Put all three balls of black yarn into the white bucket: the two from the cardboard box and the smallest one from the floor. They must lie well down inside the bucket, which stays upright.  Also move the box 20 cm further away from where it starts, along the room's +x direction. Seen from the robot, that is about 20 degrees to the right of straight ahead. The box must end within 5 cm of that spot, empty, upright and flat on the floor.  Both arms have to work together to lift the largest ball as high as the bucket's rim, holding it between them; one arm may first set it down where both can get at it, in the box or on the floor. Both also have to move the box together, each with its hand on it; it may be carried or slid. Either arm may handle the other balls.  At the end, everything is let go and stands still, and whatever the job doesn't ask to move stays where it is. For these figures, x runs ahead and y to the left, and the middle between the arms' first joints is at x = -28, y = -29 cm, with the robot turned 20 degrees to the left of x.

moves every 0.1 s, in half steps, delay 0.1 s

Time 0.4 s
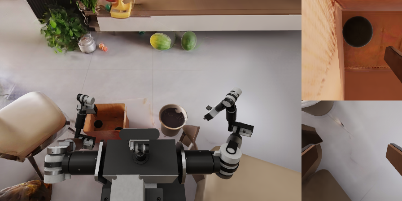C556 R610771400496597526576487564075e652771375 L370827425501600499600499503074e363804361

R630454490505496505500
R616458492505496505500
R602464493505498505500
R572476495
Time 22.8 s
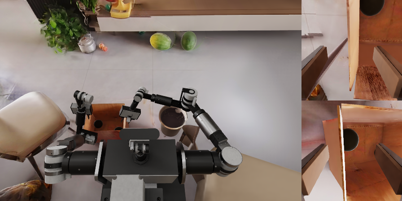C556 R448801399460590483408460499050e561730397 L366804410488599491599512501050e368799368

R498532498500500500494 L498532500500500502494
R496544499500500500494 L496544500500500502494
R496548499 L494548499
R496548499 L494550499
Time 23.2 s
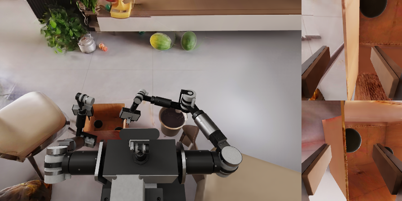C556 R448808399460590483408460499045e560734397 L366812410487599491599513501044e367802365

R496536499 L496536499
R498524498e499530494 L498522498
R500510498500498502461e501522496 L500512498500500500462e511508491
R498502498500500502461 L500504498500500500462e512504497
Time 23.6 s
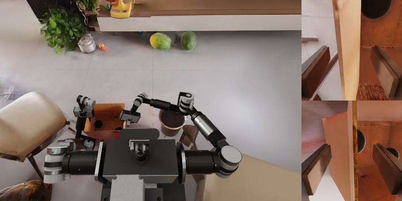C556 R447815399460590483409460499033e559739395 L365818410487599491599513501033e365805360

R500500500500500500484 L500500500500500500485
L500500500500500500495
L500500500500500500495
L500500500500500500495
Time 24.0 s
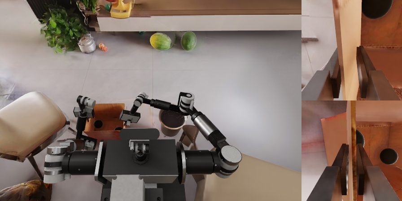C556 R447815399460590483409459498006e559740396 L365818410487599491599513501013e367805360

R500500500500500500505
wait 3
R506496501500502500508 L506496503500502500508
R512492502 L511492507
R521494505500504498500 L520492514500502500500
R527496507 L531494518500504500500
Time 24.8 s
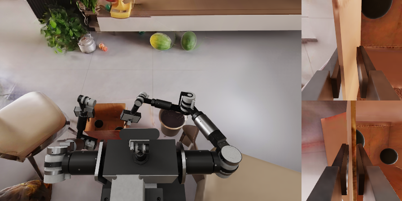C556 R449814399460590484409459500006e562739397 L367818411487599491599513499013e368805361

R537498507500506500500 L541496525502506500500
R545498508500508500500 L548498530502508500500
R554500513500510500500 L557500535500508500500
R560500513500510500500e568508516 L563500540500510500500
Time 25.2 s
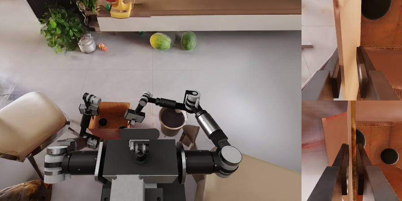C556 R457814400459590486409460504006e571739400 L376817417487599493599513494013e373802365

R562498514502510500500e568508514 L567498540500510500500
R560500515500512500500 L567498540500510500500e546478527
R562500514500510500500 L567498540500510500500
R562500514500510500500 L569498540500510500500
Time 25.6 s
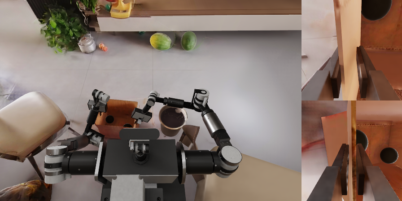C556 R471813403458590489409459511006e585739403 L391817426486599493598513486012e382798371

R563500516500510500500 L567498540500508500500
R563500516500508500500 L569498540500508500500
R563500518500508500500 L569498538500508500500e522468530
R563500518500508500500 L567498536500506500500e516464532
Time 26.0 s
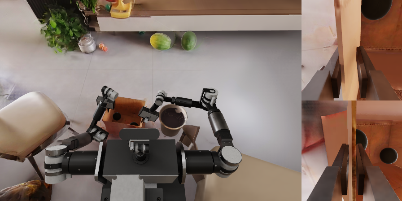C556 R484813406458590492410459518006e599738404 L406817435486599494597513480012e391792376

R563500518500508500500 L565498536500506502500
R561498519500506500500 L567498536500506502500
R555498517500506500500 L561498533500506500500
R550500516502506500500 L554498530500506500500e512462529
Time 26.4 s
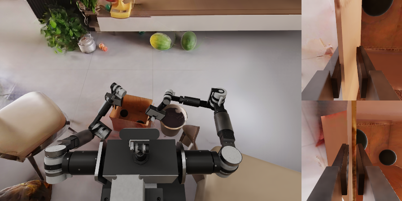C556 R497813410457590494412459523006e612737403 L421817442485599495596513475012e396784382

R540502513 L543498523e499464526
R531502510500504500500 L532498518500502500500
R521504505 L524504513
R515508504 L515506510502502500500
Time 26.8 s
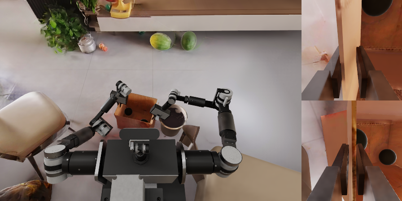C556 R506814413457590496412459525006e620736402 L431818447485599495595513472012e399778387

R508506503500500500530 L507504505500502500524e487492510
R502502500500500500530 L502502500500500500524e485492510
R500500500500500500510 L498498500500500502507
hold
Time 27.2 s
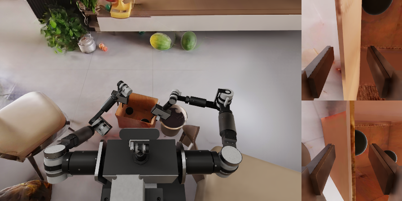C556 R507814413457590496412459526036e621736402 L432818448485599496595513471036e398776388

hold
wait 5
R504484500 L500484500
R510466499 L498466500
R518442502498504498500 L502440502502504498500
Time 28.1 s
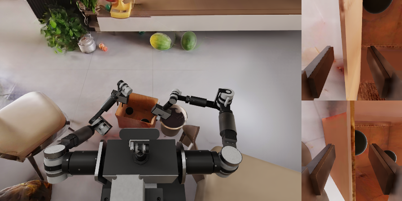C556 R508811413457590496412459525036e623733402 L431815448484599495595514471036e397774390

R525424505496508499500 L506422501501508496500e485458528
R517432510489524495538 L517432504501528492500e475458529
R512448513481538490538 L523444507503544490500
R500480518470554486516 L535474506502562484500
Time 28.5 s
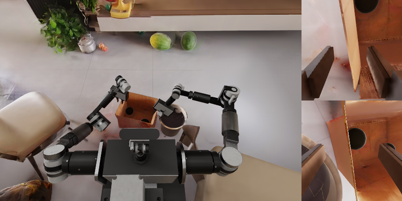C556 R512798414460591495415465541065e624726402 L434801448489599498589509456036e395768393

R489506522462568483500 L543502507503578479500
R477518523459572481500 L541514503503582477500e451498508
R469524524457576481500 L534520498501586478500e448498506
R457528526455576481500 L523520493502586480500
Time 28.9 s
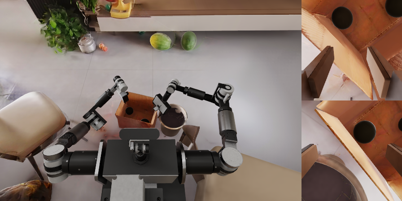C556 R509799419468594486447494585074e613725404 L444801449506600502548499412035e388767395

R449528528455576479500 L519522490501586478500
R449524525462566483500 L513522488502576480500
R452522520468556486500 L509520489502564484500
R468516516478540489500 L505512493501544488500
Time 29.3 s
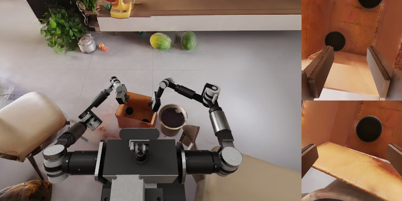C556 R499805425470592474500528596074e596729405 L448806447521598495486498401035e380767395

R479510509487524494500 L501508496501526492500
R488504503494512497500 L502504498502512498500
hold
hold
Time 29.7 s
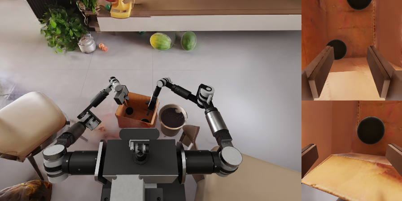C556 R495807426470591470517536592074e588731404 L449807446525597491468499405035e378767395

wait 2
R500516500503502496500 L506514499498500498500
R502534500505502491500 L510530499
R504566498510500483500 L519558494499500494500
R503592496517502474500 L529582492499500490500
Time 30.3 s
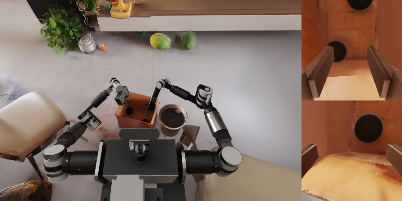C556 R496813427475593474520532593074e586732404 L451812446526596491469499405035e379770394

R501610492517502472500 L535604490497500490500
R501622490517502472500 L541618489497500490500
R501618488514502480500 L543620487497500490500
R498604486507500489500 L538614485497500492500
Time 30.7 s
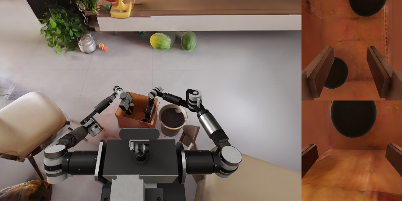C556 R496837426494599487527514595074e574739401 L459835444534593490469501405035e382780388

R499590488501500494500 L534604486
R497578488 L534592486498500498500
R499562490 L531578488
R499546492 L527568489
